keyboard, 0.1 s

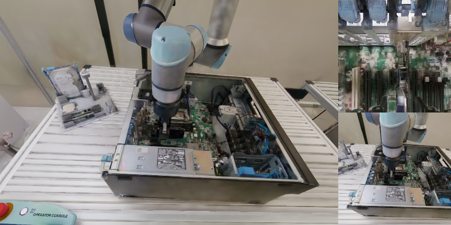R 13 415 307, 0 100 3, 3 -3 100, 44. Camera 484, 6 72 69, 100 -8 0

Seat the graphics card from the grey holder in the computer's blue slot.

> r27 s2 x1
